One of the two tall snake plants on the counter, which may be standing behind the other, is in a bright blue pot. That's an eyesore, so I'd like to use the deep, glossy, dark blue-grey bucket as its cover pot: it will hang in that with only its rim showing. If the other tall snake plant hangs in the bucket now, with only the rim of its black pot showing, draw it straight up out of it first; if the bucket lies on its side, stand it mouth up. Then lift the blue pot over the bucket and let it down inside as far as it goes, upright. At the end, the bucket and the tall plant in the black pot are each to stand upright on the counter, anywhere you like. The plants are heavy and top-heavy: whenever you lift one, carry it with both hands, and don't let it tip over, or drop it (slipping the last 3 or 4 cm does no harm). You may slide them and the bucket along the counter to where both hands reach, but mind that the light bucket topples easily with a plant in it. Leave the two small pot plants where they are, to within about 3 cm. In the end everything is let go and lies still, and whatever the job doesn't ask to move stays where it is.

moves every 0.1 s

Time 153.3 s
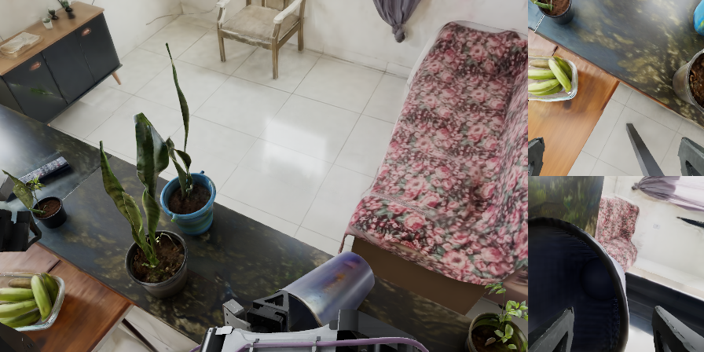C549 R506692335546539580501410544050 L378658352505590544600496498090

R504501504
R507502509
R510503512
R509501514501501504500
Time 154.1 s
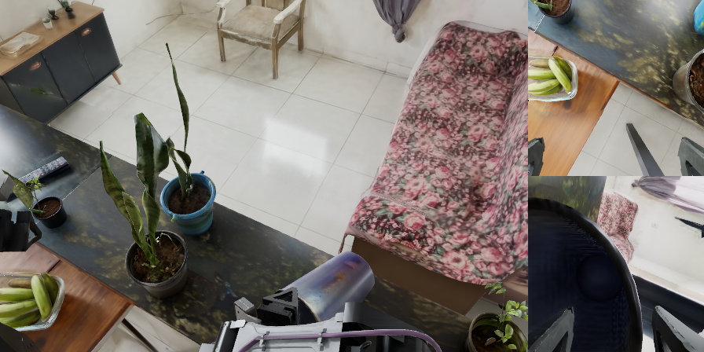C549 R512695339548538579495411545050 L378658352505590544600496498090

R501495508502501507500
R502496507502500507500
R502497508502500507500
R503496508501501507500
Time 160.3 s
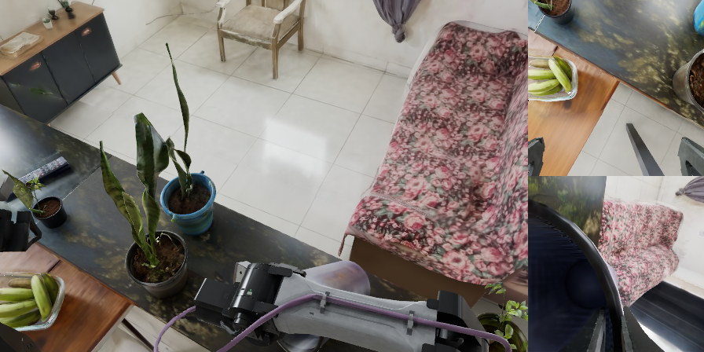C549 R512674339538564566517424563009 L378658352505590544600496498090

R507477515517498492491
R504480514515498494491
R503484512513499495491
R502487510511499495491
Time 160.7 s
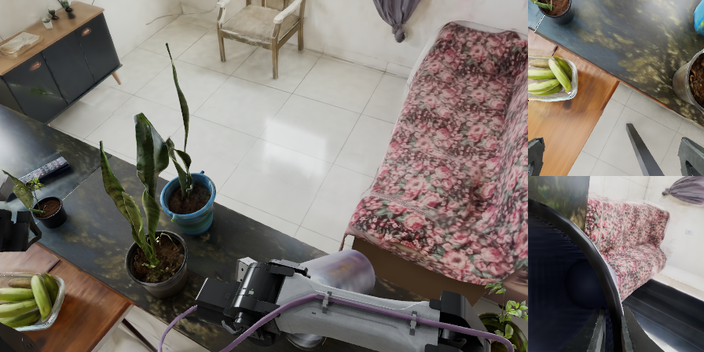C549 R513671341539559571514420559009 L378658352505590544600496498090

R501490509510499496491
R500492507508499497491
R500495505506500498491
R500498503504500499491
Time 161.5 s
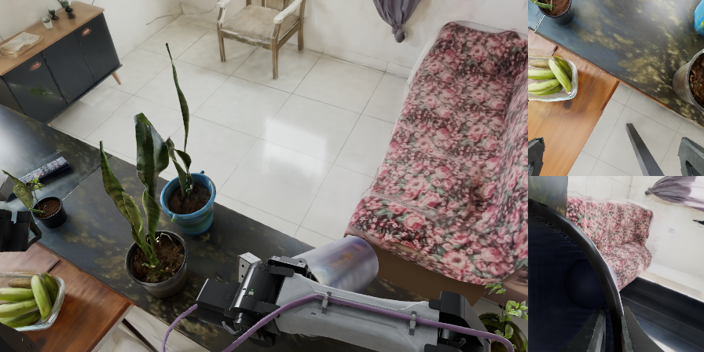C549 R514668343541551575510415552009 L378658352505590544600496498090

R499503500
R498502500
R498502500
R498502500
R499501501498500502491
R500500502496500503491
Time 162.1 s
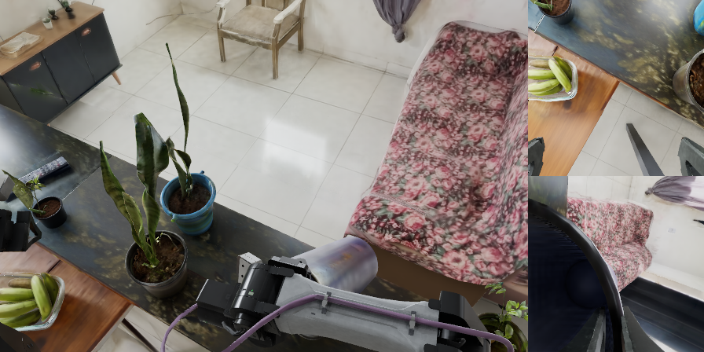C549 R514668343541551576511415552009 L378658352505590544600496498090

R502499502494500506491
R504498503491499509491
R505496503487499514491
R505494502485498517491
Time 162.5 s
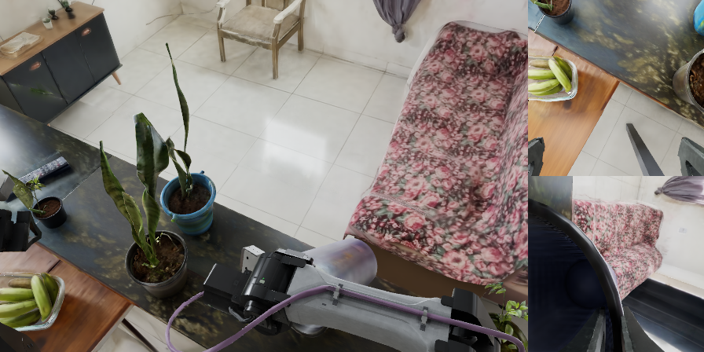C549 R516668346538558572518419556009 L378658352505590544600496498090

R504495501483498519491
R501498500481497521491
R498501500480496522491
R495501499480495523491
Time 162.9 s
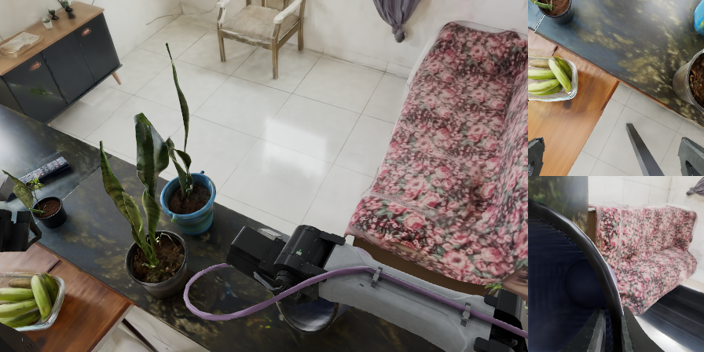C549 R520667348529573561532432566009 L378658352505590544600496498090

R491501498480495524491
R488501497480494526491
R486502496481494527491
R484500496482494528491
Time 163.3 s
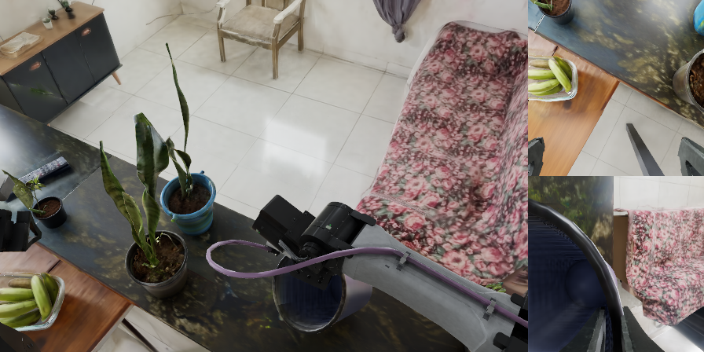C549 R523669349518587547543451575009 L378658352505590544600496498090

R481501495483494529491
R479502494482494530491
R478504493482493530491
R476503493483493531491
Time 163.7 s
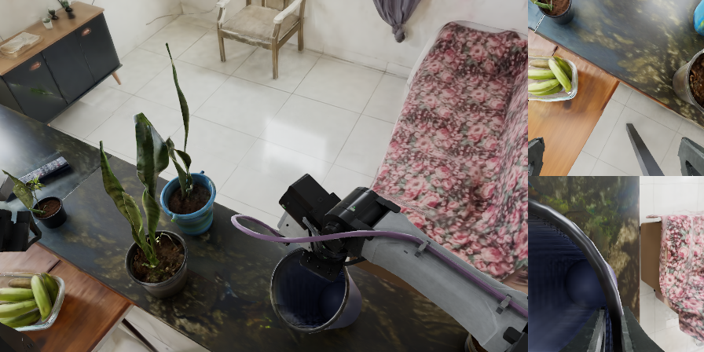C549 R524673349502595531552472580009 L378658352505590544600496498090

R474502492484493532491
R472500492484493533491
R470500492486493532491
R468502491487493531491
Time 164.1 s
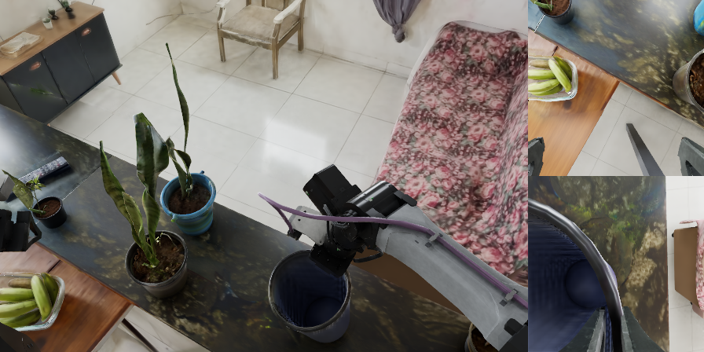C549 R524677349485597519558493581009 L378658352505590544600496498090

R468507490490493528491
R470510490491493524491
R472509491493493520491
R475511492494493516491
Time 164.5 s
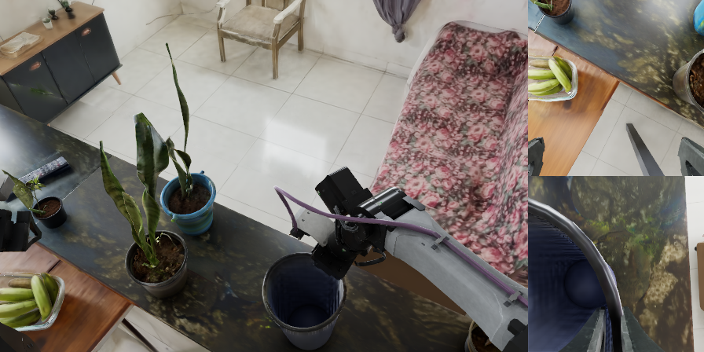C549 R521680348471595514558505582009 L378658352505590544600496498090

R478512493495493513491
R482512493496494510491
R484512493496494508491
R487514493496495506491
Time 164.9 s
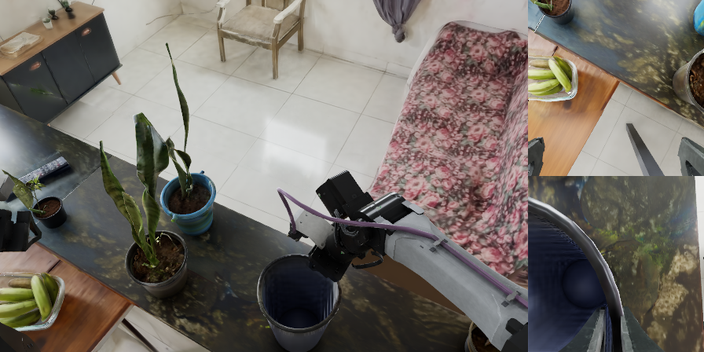C549 R519682348466593514556509582009 L378658352505590544600496498090

R488514493496495506491
R489516493496495505491
R490518493495495504491
R492517493495496503491
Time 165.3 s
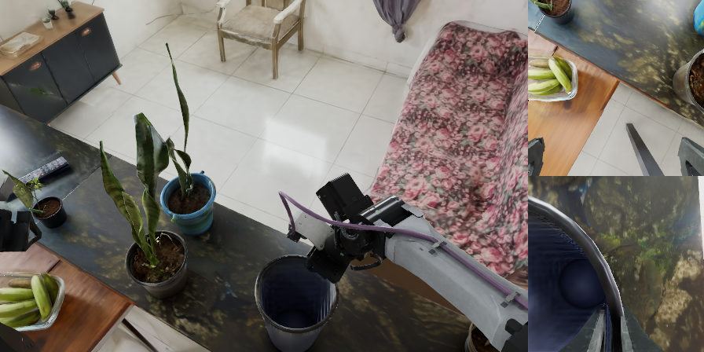C549 R517683348463592514555510583009 L378658352505590544600496498090

R493516493495496502491
R494516493495496502491
R494516493495496501491
R495515493495496501491
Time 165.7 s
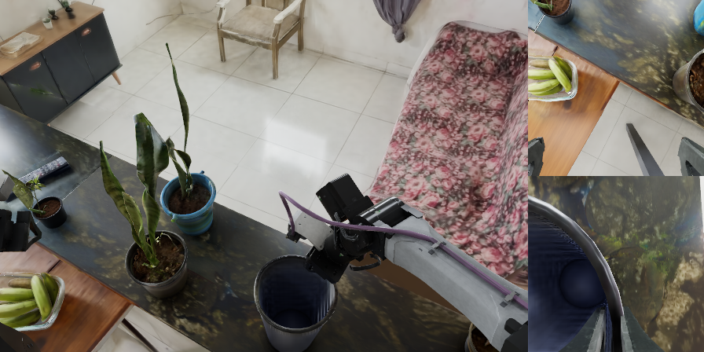C549 R517683348462592514555510583009 L378658352505590544600496498090

R495515493495496501492
R495515493495496501491
R495515493495496501492
R495515493495496501492
R496511495495496501515
R497507496495496501515
R497500497495496501513
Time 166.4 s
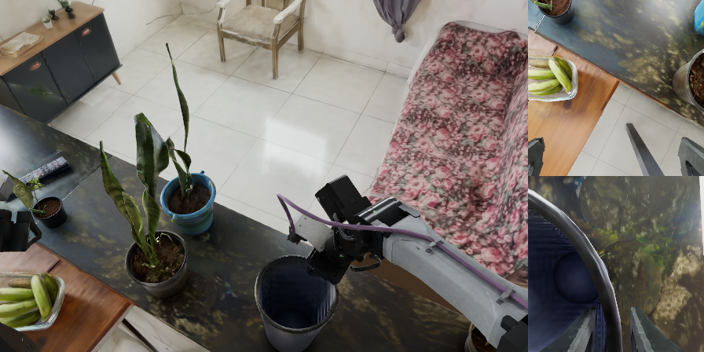C549 R519685348467593513556509583022 L378658352505590544600496498090

R492487497496496505500
R490473500498496507500
R489465502498496508500
R487467502496498510518
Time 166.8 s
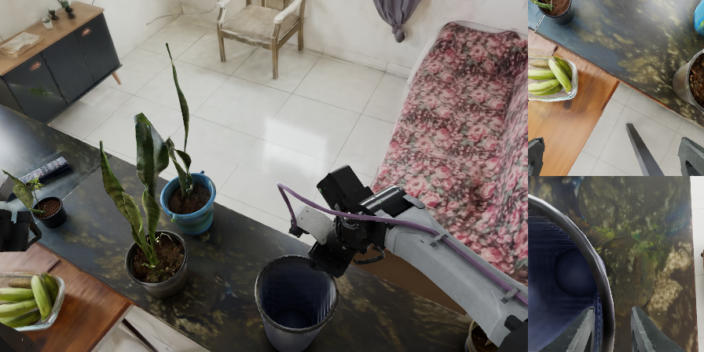C549 R520679350468594514556507582027 L378658352505590544600496498090

R486472502493501511518
R482480503490505513510
R476484506488507515500
R469488510487510517500
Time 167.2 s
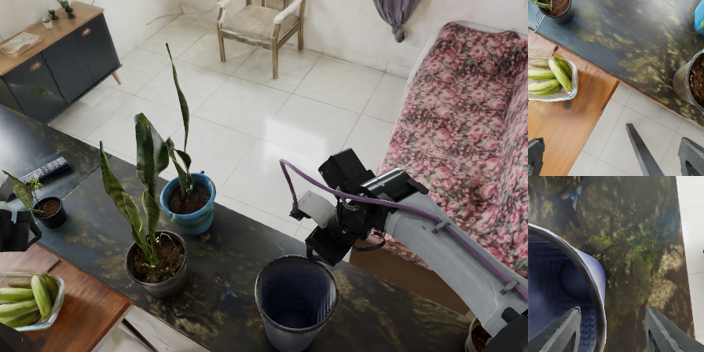C549 R519674353466593513562512577041 L378658352505590544600496498090

R465490513487511518500
R461492516487512519500
R459493519488513519500
R455495523488514520500
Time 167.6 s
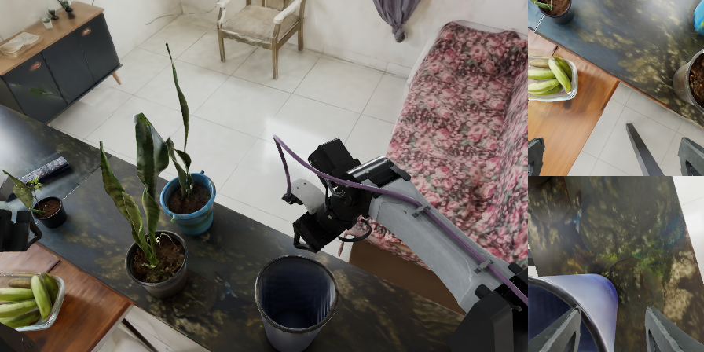C549 R513674359462592510572523565041 L378658352505590544600496498090

R452495526489515521500
R449497528488517523500
R447498528488518524500
R444499526488518524500
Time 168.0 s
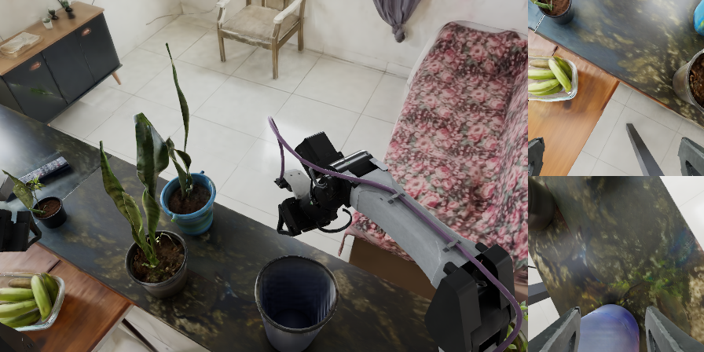C549 R505678369456589511582535545041 L378658352505590544600496498090

R443499525489518525500
R442499524489518525500
R443500523489518525500
R444500523490518525500
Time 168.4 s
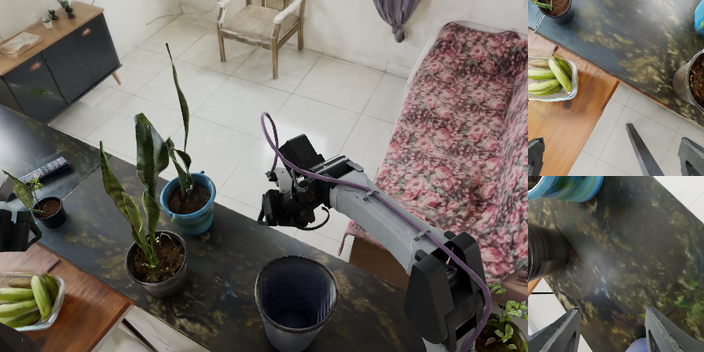C549 R494683377448584514585548522041 L378658352505590544600496498090

R444501522490518525500
R445500521490518525500
R446500521490518525500
R448499522491518524500
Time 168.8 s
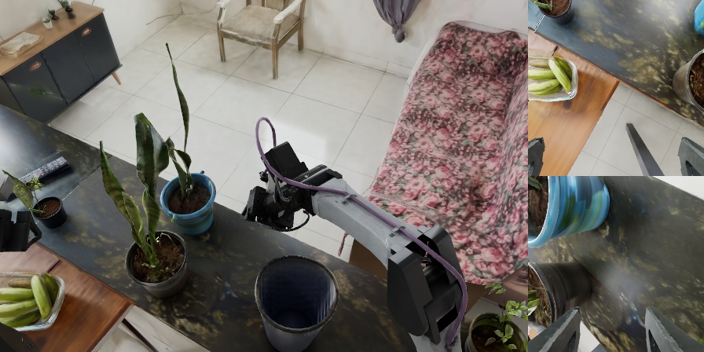C549 R483689383442579520580560497041 L378658352505590544600496498090

R450498522492518524500
R452497522492518524500
R455496519493516523500
R460492516495512520500
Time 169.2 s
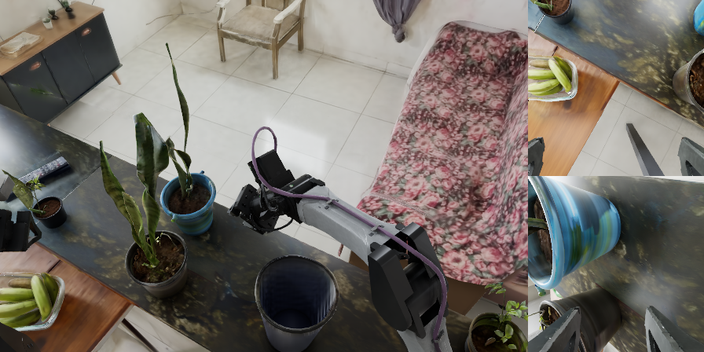C549 R475694389438574527569568475041 L378658352505590544600496498090

R464490513496509519500
R466488511497507517500
R468489509498505516500
R470492507498503515500
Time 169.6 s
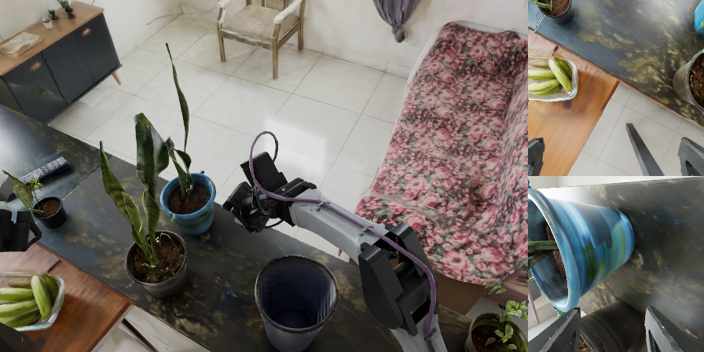C549 R471694393436570533560571464041 L378658352505590544600496498090

R473493505498501514500
R473493504499500513500
R473491504499500513500
R472491504499500513500
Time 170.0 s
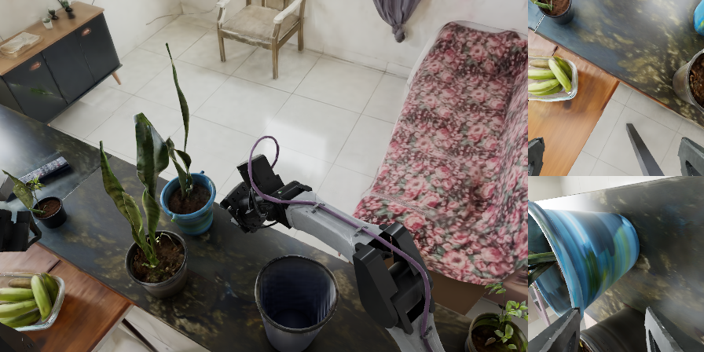C549 R469695395436568536554573457041 L378658352505590544600496498090

R473491502500498512500
R476491501500497511500
R479491499501495510500
R480489499501494510500
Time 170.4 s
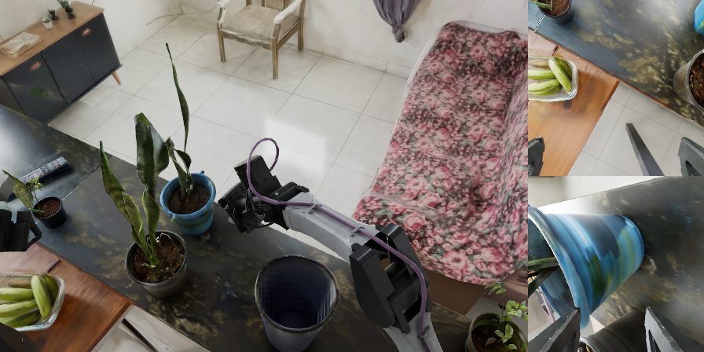C549 R467696396436567537551573455041 L378658352505590544600496498090

R480489499502494509500
R480490498502493509500
R482491497501494508500
R485493496501494506500
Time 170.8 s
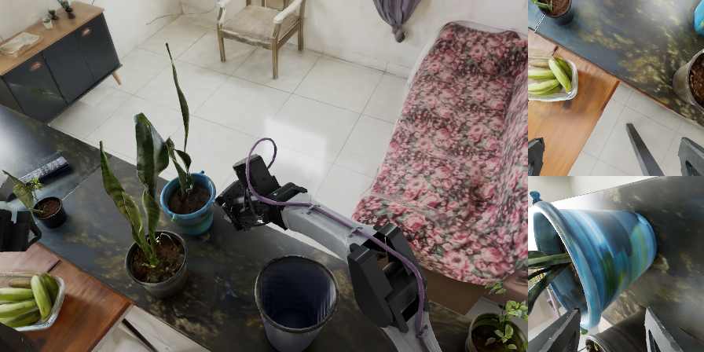C549 R464694397432564537548576457041 L378658352505590544600496498090

R490495496500495504500
R495497497500497503500
R499499498
hold
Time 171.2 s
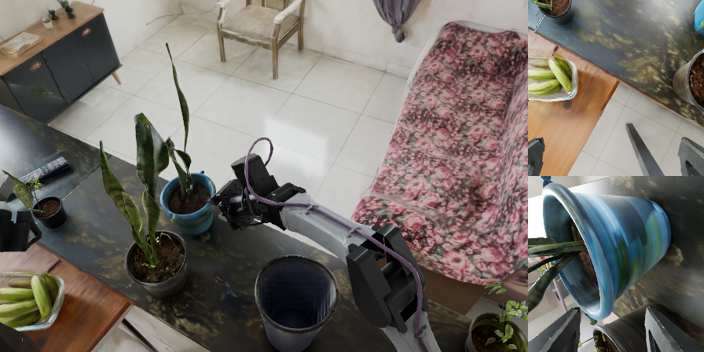C549 R462692396429560535546579459041 L378658352505590544600496498090

R503503499
R503503499
R503503500
R503503500
R503503499
R503503500
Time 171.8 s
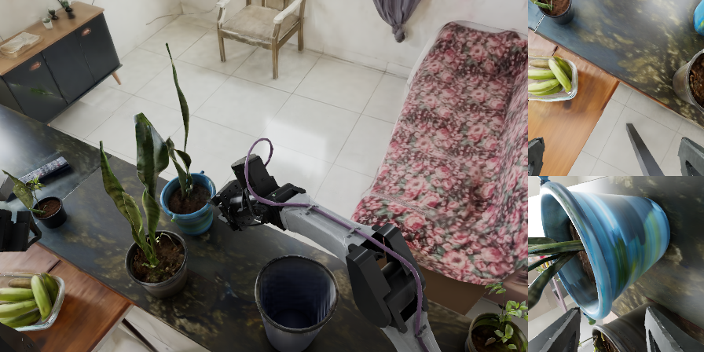C549 R462693396429561535547578459041 L378658352505590544600496498090

R502501500
R501498501
R501498501
R501498501
R501498501
R501498500
R500498500
R500498500
R498497501
R496497502
R493498504
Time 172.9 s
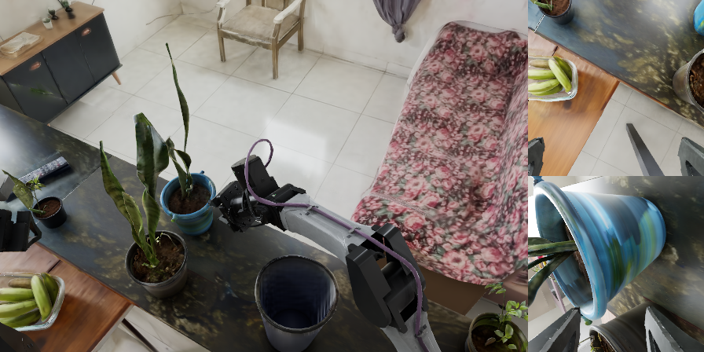C549 R462693395429561535547578459041 L378658352505590544600496498090

R491500507
R489507507
R490516505
R491519503497500498500
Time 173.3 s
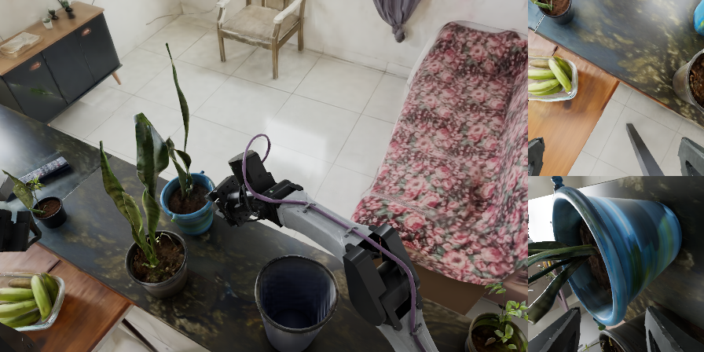C549 R460692398428560536546579460041 L378658352505590544600496498090

R491517503
R490513503
R491511502
R491511501
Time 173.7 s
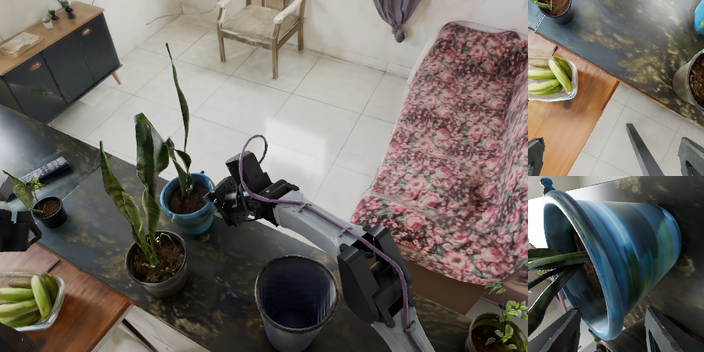C549 R458694400429560535546579459041 L378658352505590544600496498090

R492512500
R493510500
R494509499
R495508499
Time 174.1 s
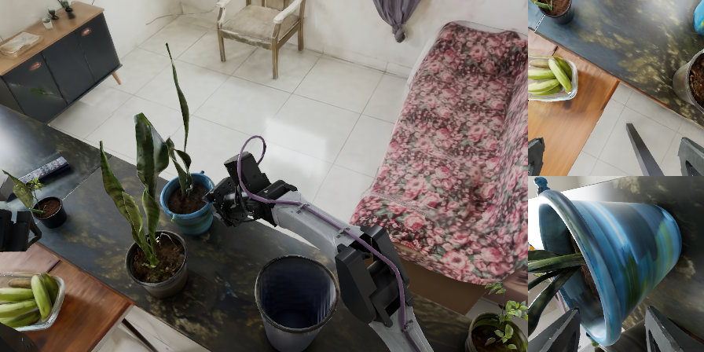C549 R458695400429561535547578459041 L378658352505590544600496498090

R495507499
R495508499
R496507499
R498505499
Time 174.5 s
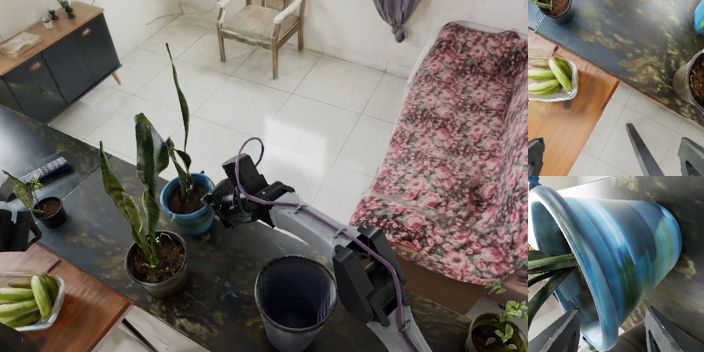C549 R457697400429561534547578459041 L378658352505590544600496498090

hold
hold
R500498501
hold
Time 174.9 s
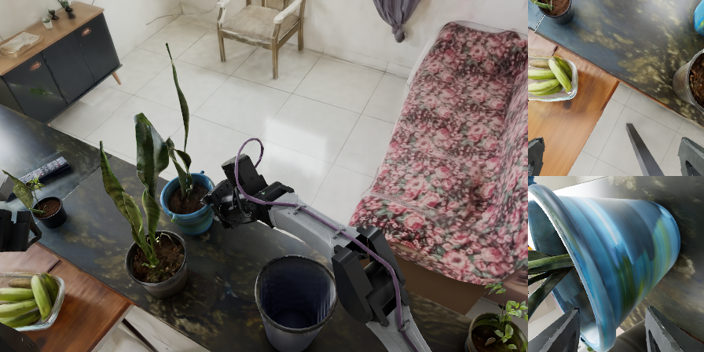C549 R457697400429561534547578458041 L378658352505590544600496498090

R500499500501500500494
R500500500501500500494
R500500500501500500489
R500499500501500500489
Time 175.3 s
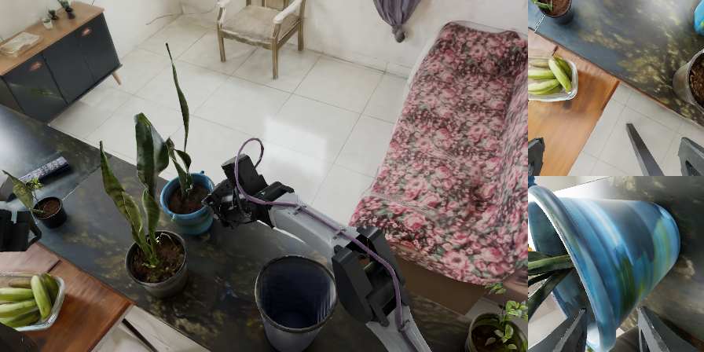C549 R457697400429562535547578458030 L378658352505590544600496498090

R500500500500500500489
R500499500500500500489
R500500499500499500489
R501502498499500499489
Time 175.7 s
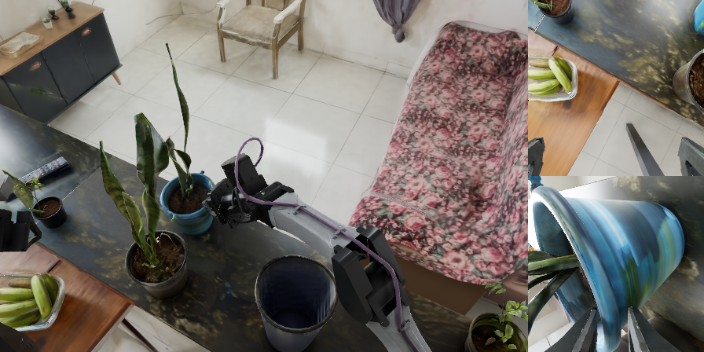C549 R456696400429561535546578459019 L378658352505590544600496498090

R501502498499500499494
R501502498499500499494
R501502498499500499494
R501502498499500499504
R501502498
R502502499
R501502498
R501502499
R501502499
R501502499
R501502499
R501502499
R501502499
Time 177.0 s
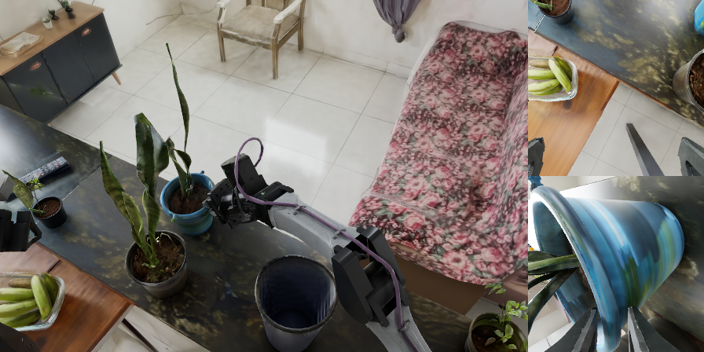C549 R456696400429561535547578459019 L378658352505590544600496498090

R501502499
R501502499
R501501499
hold
R504499497
R507497495
R512497492499499499500
R516496490
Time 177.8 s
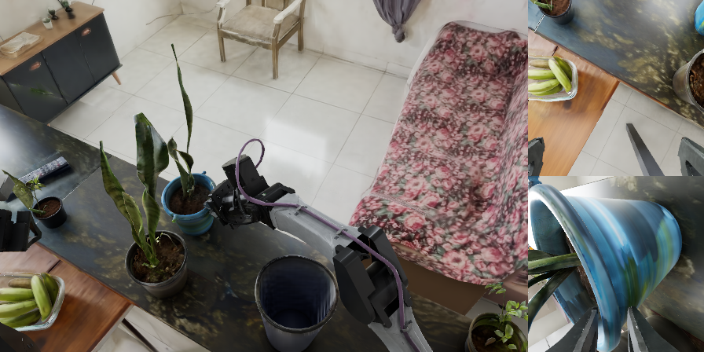C549 R457696399429561535547578459018 L378658352505590544600496498090

R514496492
R513495492499498499500
R512495493
R513495492499498499500
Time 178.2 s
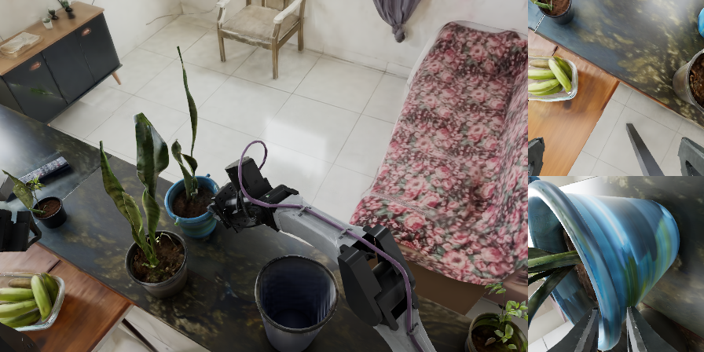C549 R460696396430563534549577459018 L378658352505590544600496498090

R512494494
R512494495499498500500
R513494495
R514494494499497500500
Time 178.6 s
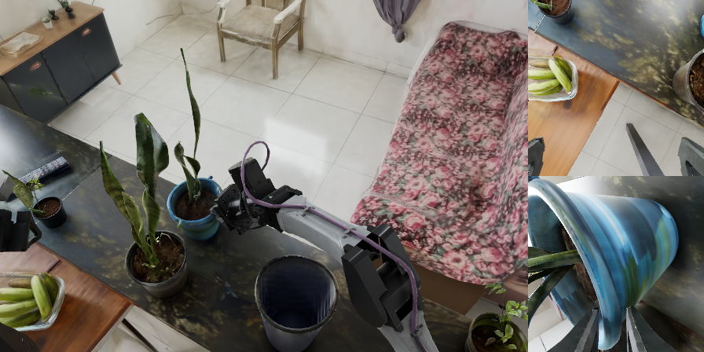C549 R462696394430564533550576459017 L378658352505590544600496498090

R513494495
R510493497
R509493498
R508494499
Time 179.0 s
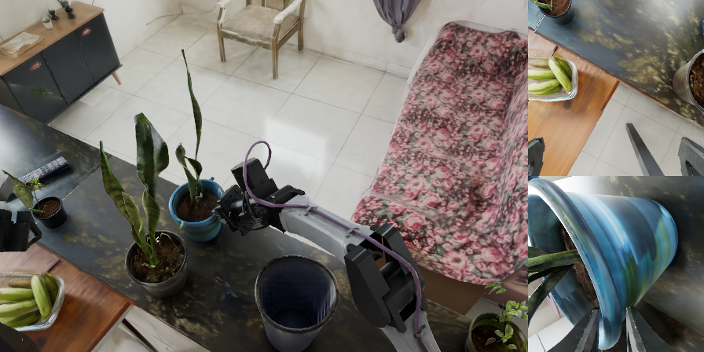C549 R463696394430564532551576459017 L378658352505590544600496498090

R507493499
R507493500
R507494500
R506494500
R505494501
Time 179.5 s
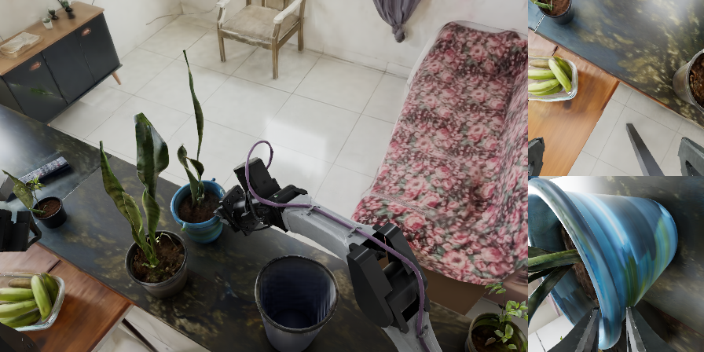C549 R464696393430565530552575459017 L378658352505590544600496498090

R502494502500501501504
R501495503
R499495503
R499495503
R499495503
R499495503
R499495503
R499495503
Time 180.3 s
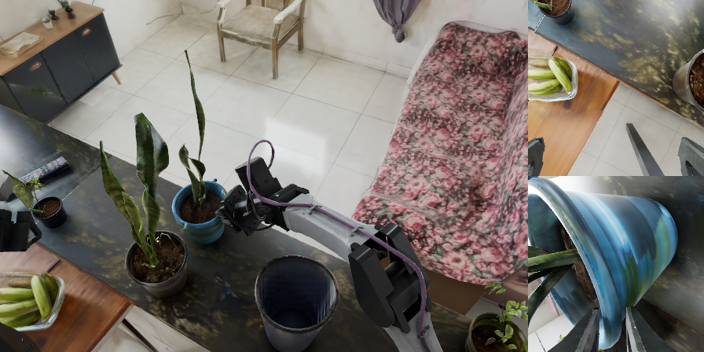C549 R465696392430565529552575458017 L378658352505590544600496498090

R499496503
R499496503
R503496501
R507496498501499500500
R513497494500498500500
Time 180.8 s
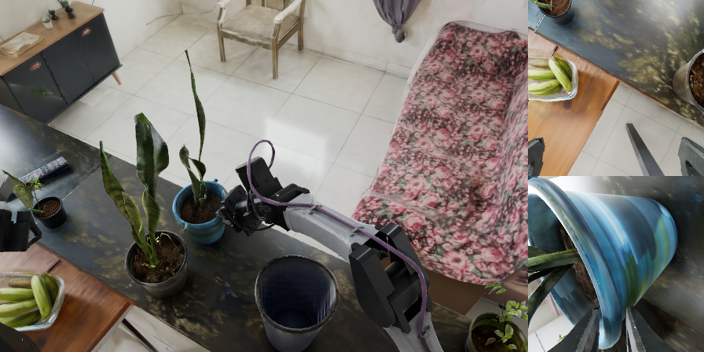C549 R466696392430566529552574458017 L378658352505590544600496498090

R520498491500496499500
R525498487500494498500
R527499485500492498500
R528500483500490498500
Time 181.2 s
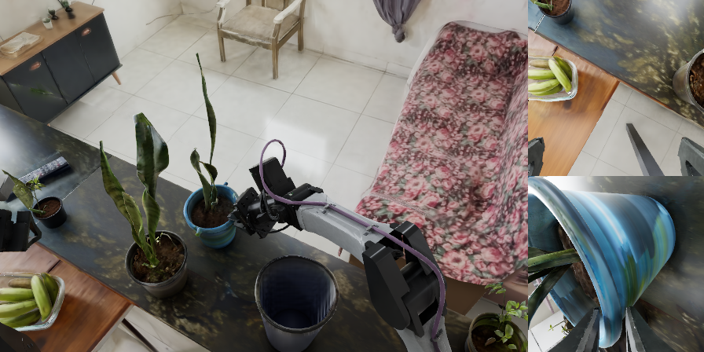C549 R474696389431568525555572458016 L378658352505590544600496498090

R528500482500488498500
R528501481500487498500
R527501479500486498500
R527502477500486497500
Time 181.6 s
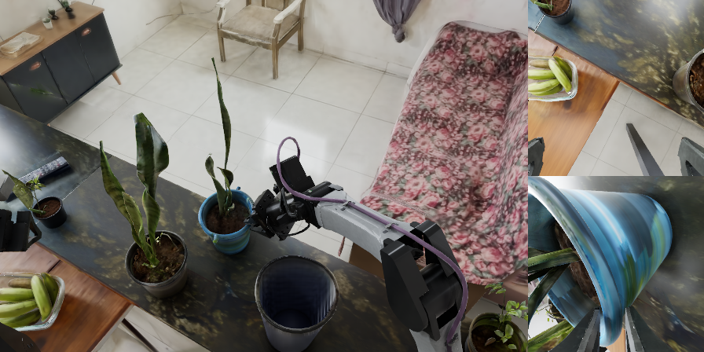C549 R484696385431570519560570460016 L378658352505590544600496498090

R527503476500486497500
R527503475500486497500
R526504474500486497500
R517504479500488498500
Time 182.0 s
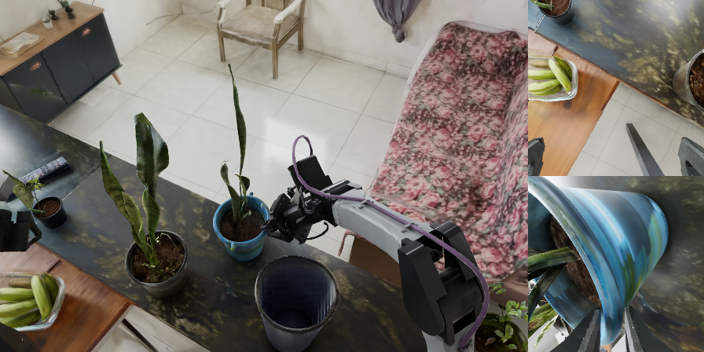C549 R493696380433573513565567464015 L378658352505590544600496498090

R514504479500489499504
R512504480501490499500
R513505479500490499500
R512504480501490499500
